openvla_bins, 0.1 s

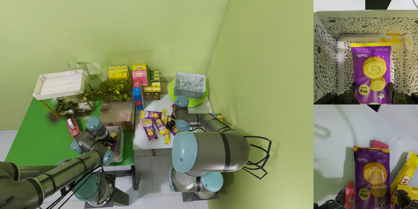R 122 153 1160, -7 56 82, -82 43 -37, 87. L -318 268 1105, 3 56 83, -100 6 -1, 53. Camera 1098, -2 -56 -83

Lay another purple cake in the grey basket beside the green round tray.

128 128 128 128 128 128 171 128 131 132 128 128 128 153
